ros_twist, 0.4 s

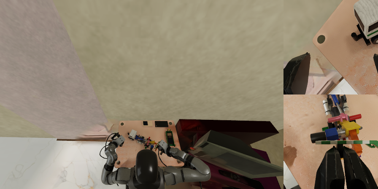R 203 -103 168, 39 61 -69, 82 -57 -5, 6. L 275 216 176, 77 -27 -57, -58 -66 -47, 70. Camera -55 50 1145, 64 0 -77, 2 -100 2

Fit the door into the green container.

right_twist: {linear: {x: 0.001, y: -0.139, z: -0.025}, angular: {x: -0.17, y: 0.18, z: -0.36}}
right_gripper: {position: 0.000}
left_twist: {linear: {x: 0.000, y: 0.000, z: 0.000}, angular: {x: 0.00, y: 0.00, z: 0.00}}
left_gripper: {position: 0.071}
